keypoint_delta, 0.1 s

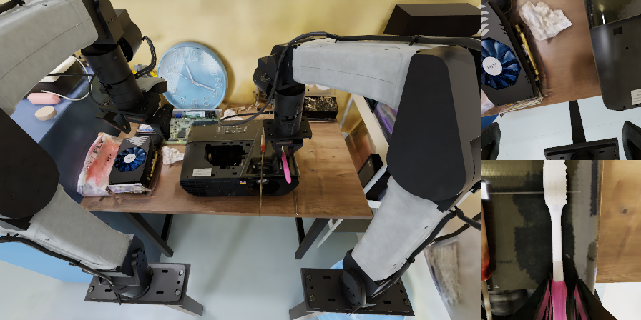R 103 421 363, 8 100 2, 100 -8 2, 22. L -225 340 363, 0 100 5, 97 1 -24, 98. Camera 548, -2 78 63, 100 2 0

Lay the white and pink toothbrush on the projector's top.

R499490500495501504504500504 L500500500505500499496500501
